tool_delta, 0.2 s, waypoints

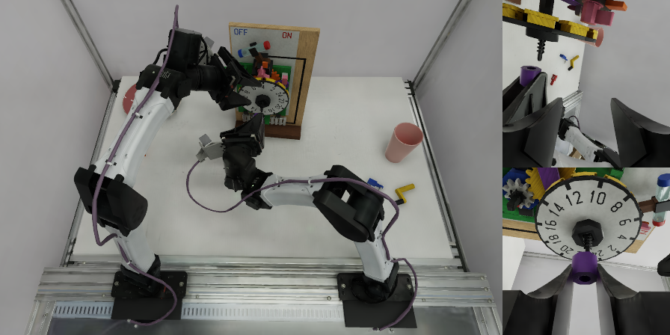R 10 720 553, 10 1 99, -20 -98 3, 26. L -10 617 562, 73 51 45, 50 -85 15, 55. Camera 962, -1 87 50, 100 1 0

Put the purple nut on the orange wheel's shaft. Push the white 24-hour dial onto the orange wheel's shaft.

R492504501500497503474 L500500500500500500501
